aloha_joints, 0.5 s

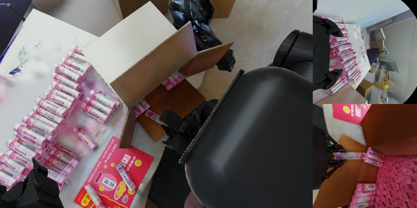R joints 20 -31 58 -118 -49 18 -67, 185 -51 31, 56 1 -83, 3 -100 1, 23. L joints 3 15 14 -135 -18 75 -51, 468 320 277, 79 -24 -57, -30 -95 -1, 105. Camera 171 50 946, 10 -16 -98, -84 -55 0
[0.057, 0.265, 0.241, -2.359, -0.308, 1.307, -0.892, 1.00, 0.346, -0.543, 1.017, -2.066, -0.852, 0.313, -1.161, 0.22]

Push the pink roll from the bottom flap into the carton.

[0.057, 0.265, 0.241, -2.359, -0.308, 1.307, -0.892, 1.00, 0.465, -0.684, 0.815, -2.354, -1.021, 0.215, -1.388, 0.08]
